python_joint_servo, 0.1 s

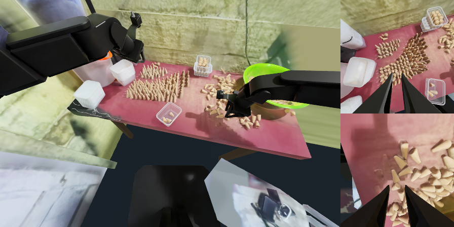R joints -74 57 104 -104 -65 20 55, 473 -237 40, 5 16 -99, 96 -28 0, 34. L joints 74 -42 -79 102 77 30 -58, 642 150 192, 51 -27 -82, -47 -88 0, 19. Torso joints 100. Base. Camera 218 26 465, 51 0 -86, 0 -100 0
right.servo_j([-1.299, 0.988, 1.812, -1.822, -1.137, 0.343, 0.965])
right.gripper.move(0.034)
left.servo_j([1.298, -0.738, -1.380, 1.784, 1.346, 0.530, -1.017])
left.gripper.move(0.019)
torso.move(0.100)
base.move(0.000, 0.000, 0.000)

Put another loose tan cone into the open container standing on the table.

right.servo_j([-1.292, 0.977, 1.814, -1.811, -1.131, 0.338, 0.960])
right.gripper.move(0.035)
left.gripper.move(0.020)
